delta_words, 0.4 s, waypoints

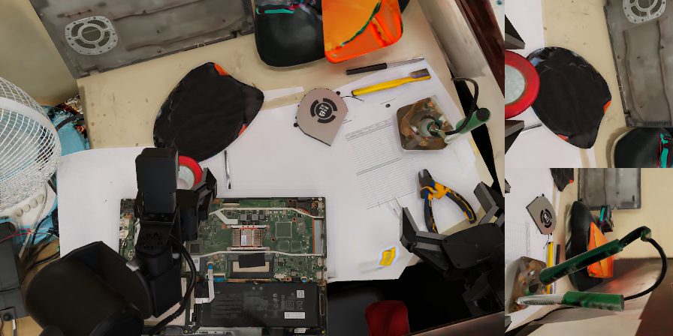R 261 717 149, -29 28 91, 95 -1 31, 107. L -109 760 181, 3 69 72, 100 0 -4, 70. Camera 825, 0 97 25, 100 0 0

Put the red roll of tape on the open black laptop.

L left 25 down 9 near 124 cw 5 close 12
